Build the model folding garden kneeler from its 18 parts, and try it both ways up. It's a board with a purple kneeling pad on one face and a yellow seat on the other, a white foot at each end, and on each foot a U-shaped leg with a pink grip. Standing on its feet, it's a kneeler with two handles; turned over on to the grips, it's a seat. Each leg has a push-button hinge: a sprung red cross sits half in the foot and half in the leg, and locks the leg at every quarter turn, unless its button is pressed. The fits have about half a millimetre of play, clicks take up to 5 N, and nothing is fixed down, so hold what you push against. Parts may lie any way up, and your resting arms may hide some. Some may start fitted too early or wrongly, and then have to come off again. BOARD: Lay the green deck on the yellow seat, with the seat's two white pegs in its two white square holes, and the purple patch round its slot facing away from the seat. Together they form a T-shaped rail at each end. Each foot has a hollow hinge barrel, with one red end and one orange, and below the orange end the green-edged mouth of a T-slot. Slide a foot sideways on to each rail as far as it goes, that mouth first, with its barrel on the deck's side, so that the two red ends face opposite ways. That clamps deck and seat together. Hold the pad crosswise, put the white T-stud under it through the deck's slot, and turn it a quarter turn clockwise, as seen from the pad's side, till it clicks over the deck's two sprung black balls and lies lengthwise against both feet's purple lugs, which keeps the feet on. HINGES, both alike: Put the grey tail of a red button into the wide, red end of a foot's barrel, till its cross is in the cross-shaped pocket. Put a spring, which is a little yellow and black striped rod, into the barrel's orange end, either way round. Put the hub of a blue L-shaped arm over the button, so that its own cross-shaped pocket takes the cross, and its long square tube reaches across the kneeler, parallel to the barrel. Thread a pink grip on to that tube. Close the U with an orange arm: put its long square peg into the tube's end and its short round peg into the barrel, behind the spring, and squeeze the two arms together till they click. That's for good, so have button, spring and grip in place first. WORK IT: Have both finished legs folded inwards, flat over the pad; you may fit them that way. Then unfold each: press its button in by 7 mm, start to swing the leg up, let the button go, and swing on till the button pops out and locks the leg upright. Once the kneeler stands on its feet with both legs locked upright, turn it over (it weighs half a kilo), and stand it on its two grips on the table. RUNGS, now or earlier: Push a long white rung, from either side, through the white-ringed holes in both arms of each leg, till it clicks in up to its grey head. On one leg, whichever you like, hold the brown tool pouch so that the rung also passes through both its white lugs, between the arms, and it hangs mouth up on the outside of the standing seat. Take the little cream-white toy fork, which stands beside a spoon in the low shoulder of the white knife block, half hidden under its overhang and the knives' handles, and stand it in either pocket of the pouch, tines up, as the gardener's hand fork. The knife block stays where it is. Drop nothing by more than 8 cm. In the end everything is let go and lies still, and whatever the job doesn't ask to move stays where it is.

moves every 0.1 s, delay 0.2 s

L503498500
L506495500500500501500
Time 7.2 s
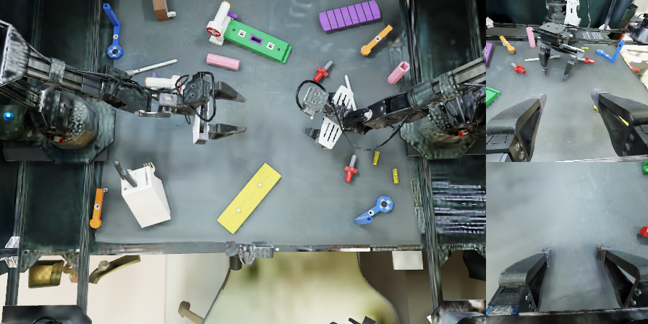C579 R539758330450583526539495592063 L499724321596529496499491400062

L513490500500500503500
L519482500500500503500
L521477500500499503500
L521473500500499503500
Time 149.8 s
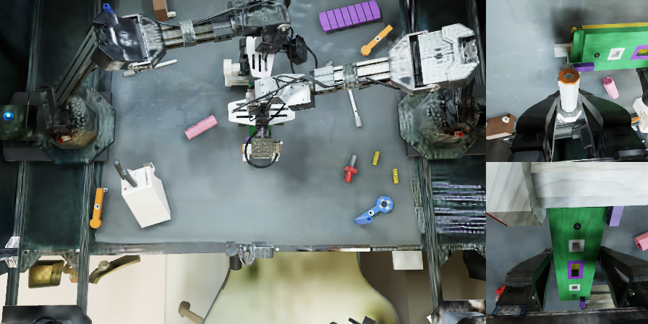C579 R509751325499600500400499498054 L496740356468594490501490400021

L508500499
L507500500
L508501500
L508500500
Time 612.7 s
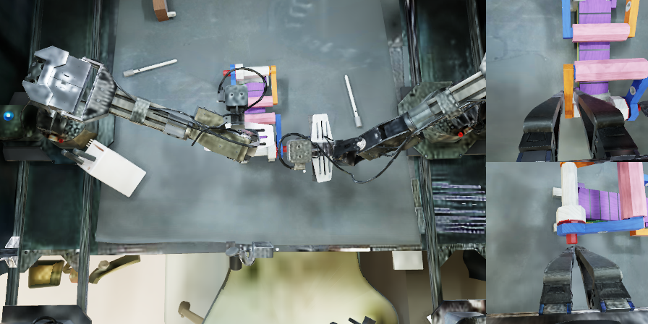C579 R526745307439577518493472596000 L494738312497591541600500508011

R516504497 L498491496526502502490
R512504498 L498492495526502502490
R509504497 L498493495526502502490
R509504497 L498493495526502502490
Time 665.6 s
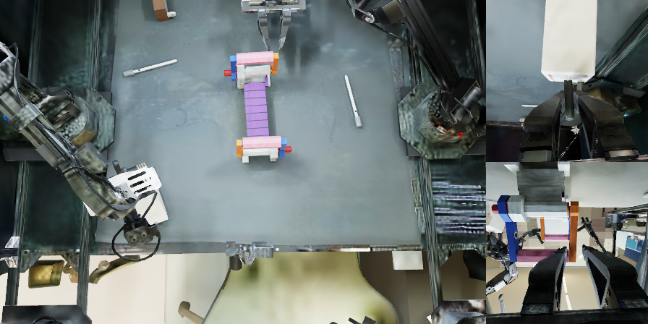C579 R516730363505535406600504507021 L435724286486595528409499459011

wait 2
L500500501500500500517
L500500501500500500517
L500500500500500500513
hold
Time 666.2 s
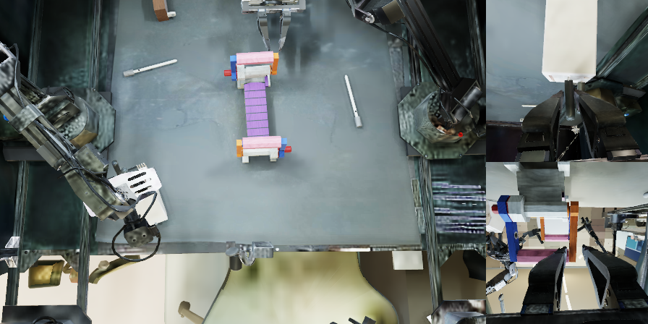C579 R516730363505535406600504507021 L435724286486595529409499460019

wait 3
L500497500
L501494499
L502487496
L504481493
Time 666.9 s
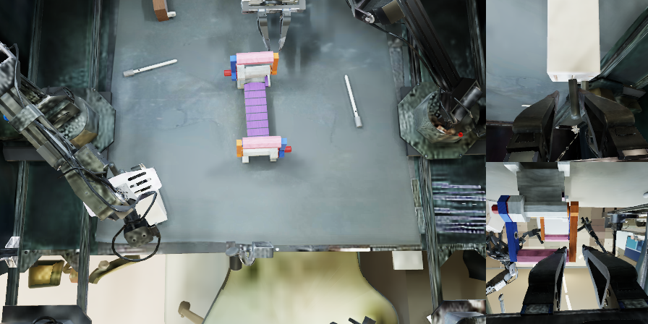C579 R516730363505535406600504507021 L435724286486595529409499460026

L504478491
L503477491
L503477491
L502477491
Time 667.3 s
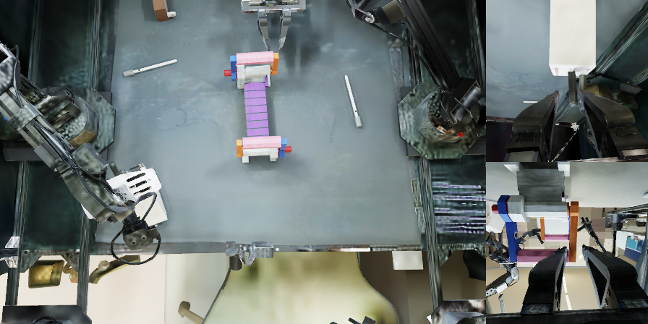C579 R516730363505535406600504507021 L436717284486595529409499459026

L502483493
L501488495
L500494495
L500497496
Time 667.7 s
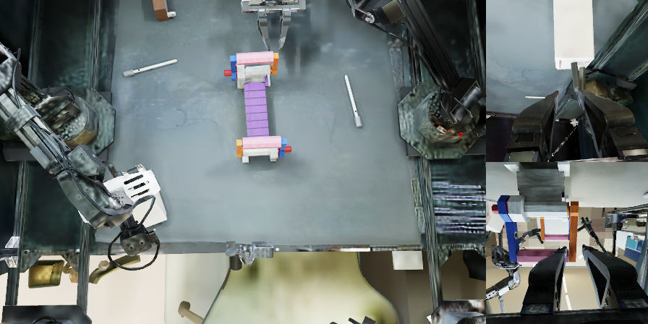C579 R516730363505535406600504507021 L437711282486595529409499459026

L499499497
L500499498
L499499498
L499499498
L499499498
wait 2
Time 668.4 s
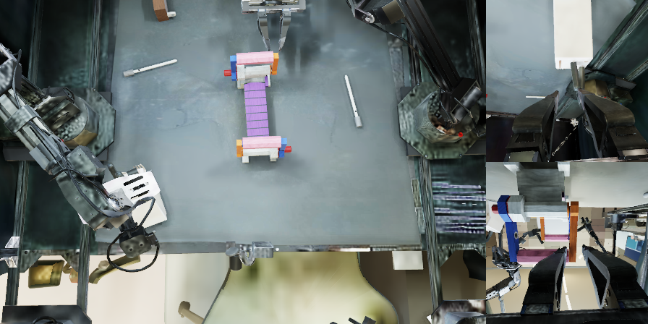C579 R516730363505535406600504507021 L437710282486595529409499459026

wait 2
L500490500500498499500
L500480500499496497500
L498463498499492493474
L496449498498488489474
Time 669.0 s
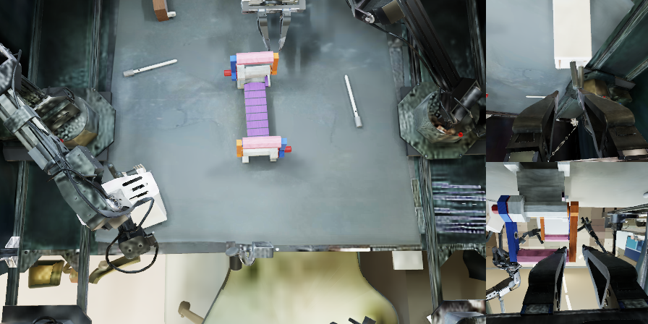C579 R516730363505535406600504507021 L437708281486595529409499459026

L493446498497485486488
L493449498496484485500
L492459497496484485500
L492466497497483485500
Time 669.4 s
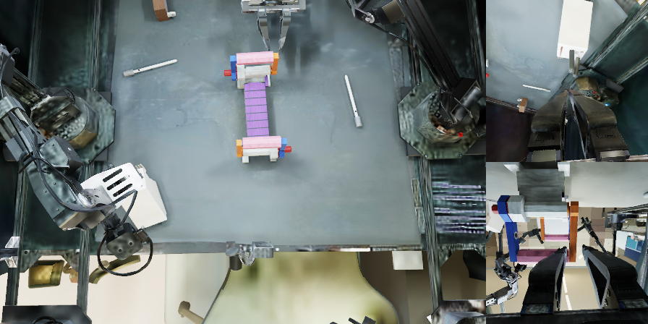C579 R516730363505535406600504507021 L435693280493596526417509445000

L492476497497483485500
L491483497497483485500
L490492496497483485500
L490499495497484485500
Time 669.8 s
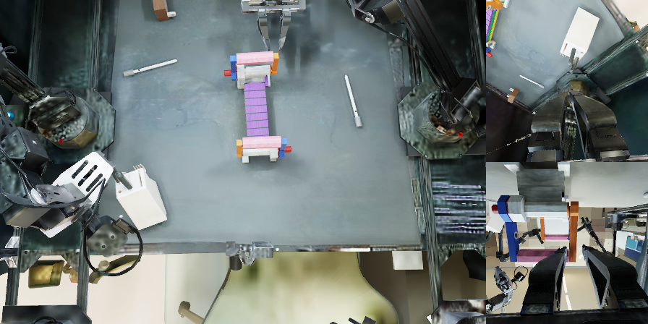C579 R516730363505535406600504507021 L432682278505597523433521429000

L491510496497484485500
L491518497498484485500
L491527497499483485500
L491533497499483486500
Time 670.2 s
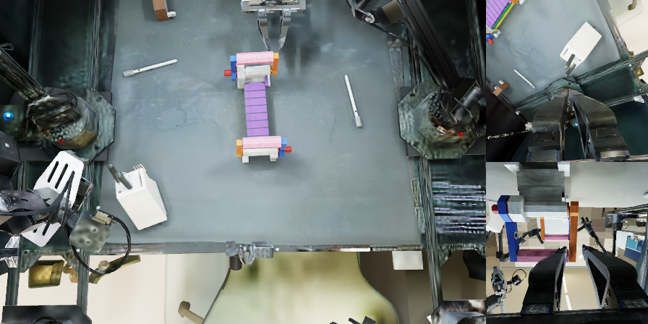C579 R516730363505535406600504507021 L428683275518596522454528416000

L492539497499485486500
L493542499499486487500
L495534500499489490500
L496534500499490491500
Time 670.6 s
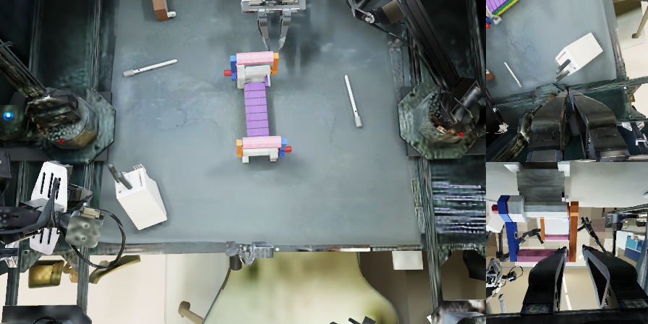C579 R516730363505535406600504507021 L424694272529593524478531408000

L497538501500489490500
L497542500500490490500
L497543500501491490500
L498544501501490490500
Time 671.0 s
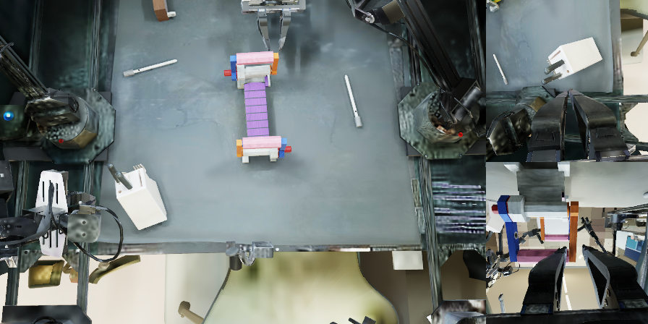C579 R516730363505535406600504507021 L422706271535590526494530405000

L497545502501490491500
L499532502501494494500
L500531503502495494500
L500537503502493493500
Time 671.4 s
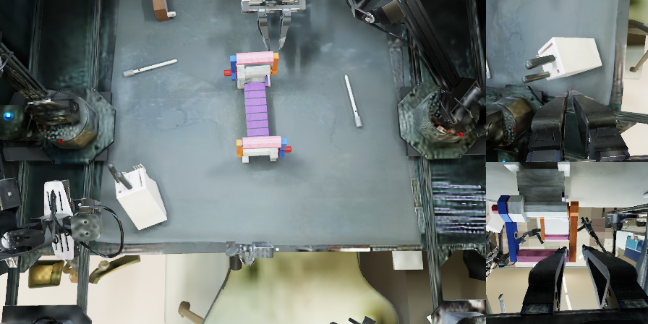C579 R516730363505535406600504507021 L420720269541586530509529405000

L499543503501492492500
L500530504501495494500
L501530504502496494500
L501534505502495494500
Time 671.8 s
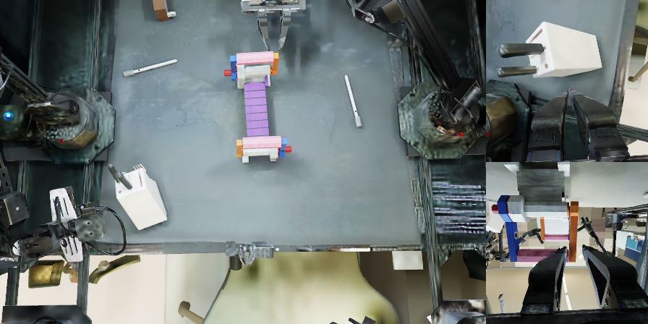C579 R516730363505535406600504507021 L419732268544584533519527406000

L500537505502494494500
L500531505502495495500
L503526506502497495500
L505522508502498496500
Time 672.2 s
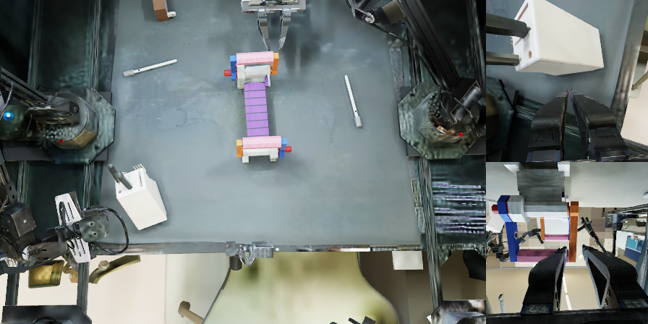C579 R516730363505535406600504507021 L418742267546581535527525407000

L506518509502498497500
L505515508502498497500
L505512508502498497500
L505511509502498498500
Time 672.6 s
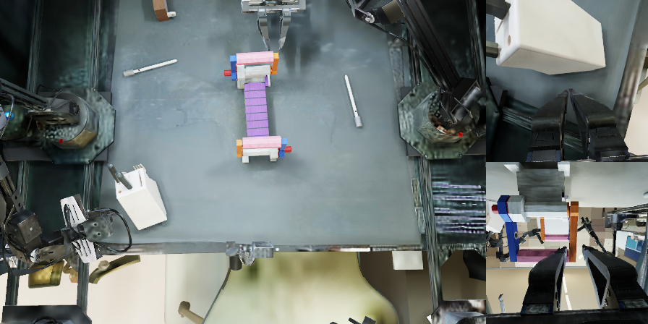C579 R516730363505535406600504507021 L419749267548580536531524408000

L505509509
L507507509
L510505510
L510504511
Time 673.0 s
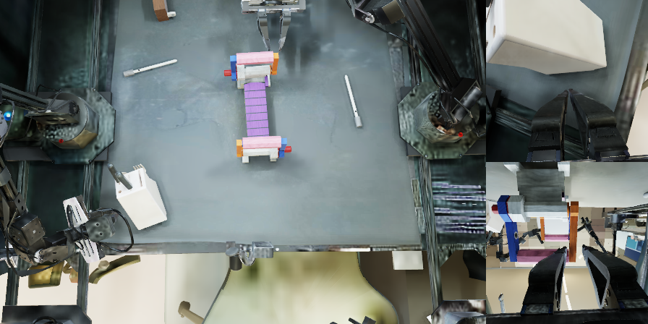C579 R516730363505535406600504507021 L419752267548580537532523408000

L508503511
L506502510
L505501509
L504501509
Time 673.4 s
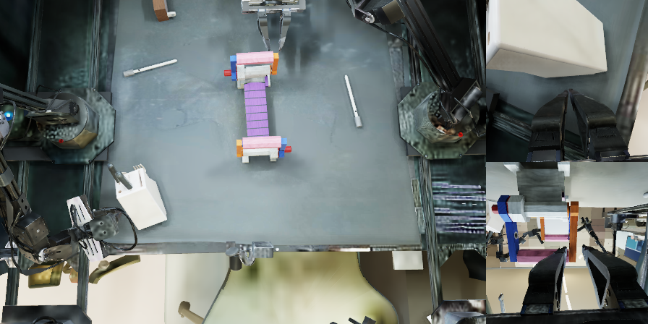C579 R516730363505535406600504507021 L421753268548580537532523408000

L504502510
L504501509
L503501507
L502501504
L501500502
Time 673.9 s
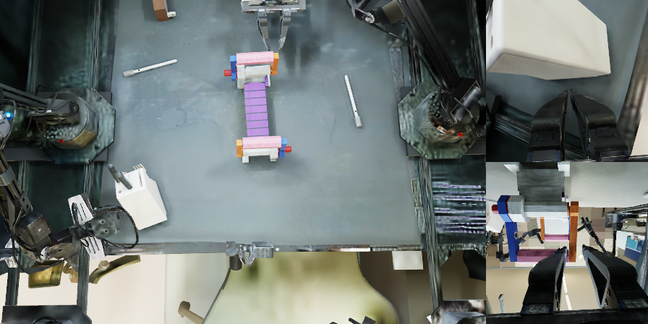C579 R516730363505535406600504507021 L421753269548579538532524409000

L500500502
hold
hold
L501500500
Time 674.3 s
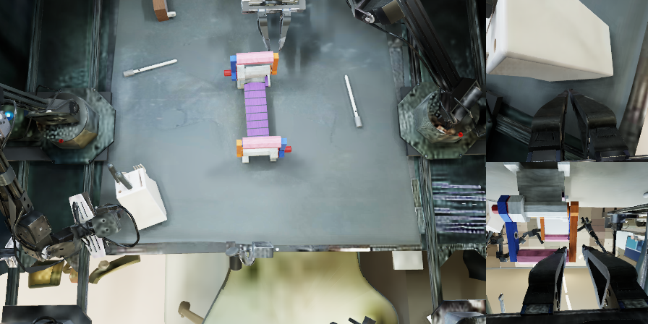C579 R516730363505535406600504507021 L422753270548578539533525409000

L502500501
L505500501
L506500502
L507501503
L507500503500501499500
L507500502
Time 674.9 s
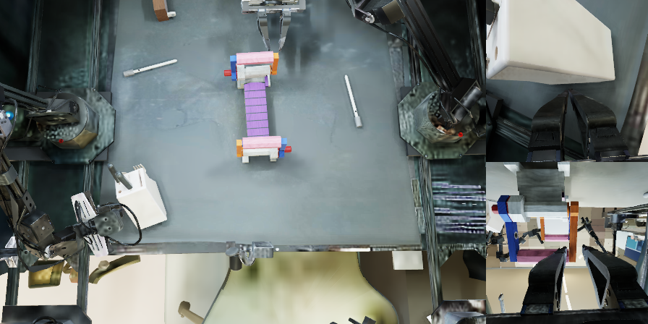C579 R516730363505535406600504507021 L423754271548578539534525409000

L506499501499502500500
L505499501499502500500
L505498500499503500500
L506498501499503500500
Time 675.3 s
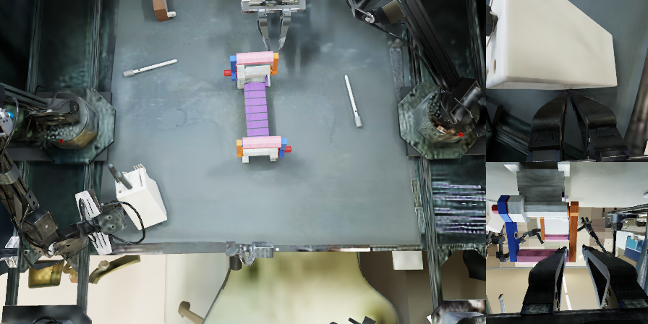C579 R516730363505535406600504507021 L425754272550578539533525409000

L507498501499503500500
L507498501499503500500
L507498500499503500500
L505498500
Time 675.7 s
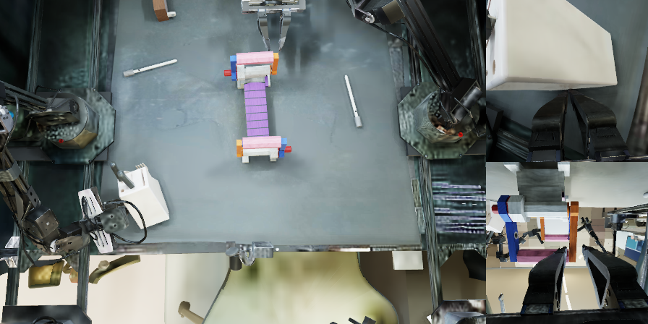C579 R516730363505535406600504507021 L427754273551578537530525408000

L504498500
L503498499
L502498499
L501498499
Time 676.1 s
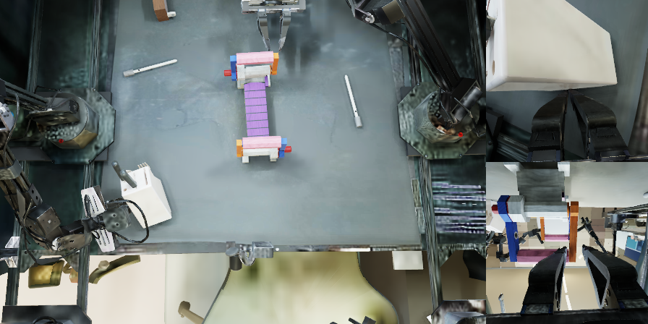C579 R516730363505535406600504507021 L428754273551578537529525407000

L501498499
L501498499
L501499499
hold
hold
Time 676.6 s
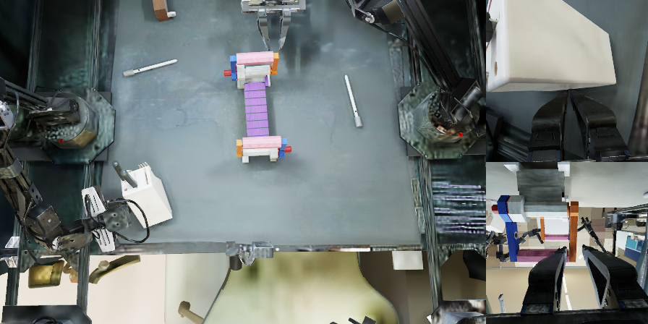C579 R516730363505535406600504507021 L428754273551578536528524407000

hold
L494500498
L489500497
L483489495500501500540
L479478494500501500540
L485458493499501500540
L491444493499500500532
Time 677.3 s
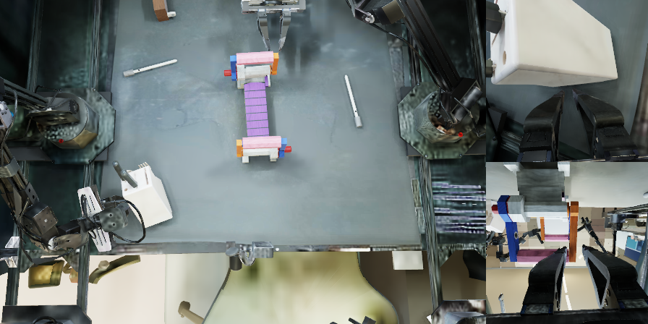C579 R516730363505535406600504507021 L425752273551577537528525407021

L498437496498497501519
L502436498497496501507
L510437503495491501500
L517439507493486500500
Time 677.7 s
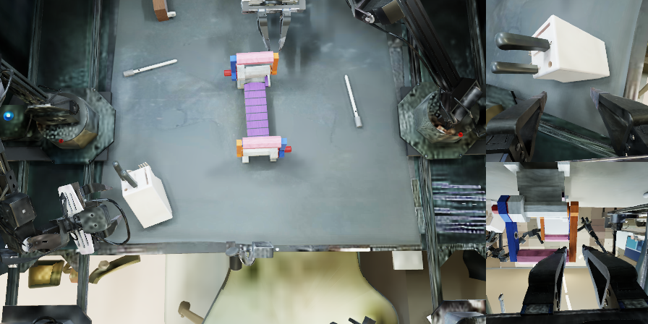C579 R516730363505535406600504507021 L423733273551578537528525407062

L524441510492483500500
L528443511492483501500
L533447514492483501500
L536450516492483501500
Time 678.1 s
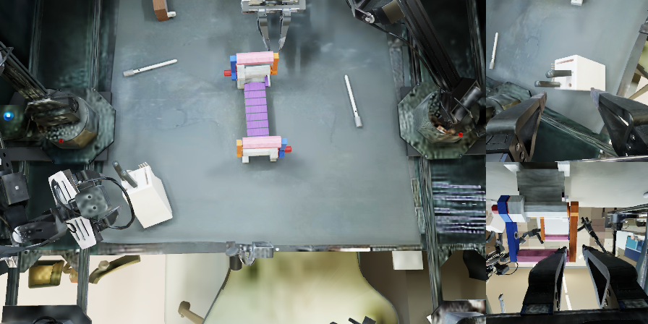C579 R516730363505535406600504507021 L430713277545580539543519412062

L540454518491482500500
L543457519491481500500
L541466518492483500500
L538475515493486500500
